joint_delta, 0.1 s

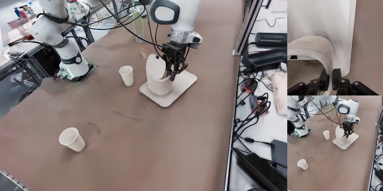R joints 4 36 2 -86 -14 113 -59, 669 13 134, -13 -21 -97, 95 -32 -6, 5. Camera 841 -536 651, -36 56 -75, 90 41 -12

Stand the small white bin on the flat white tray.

R506510493506482515503495
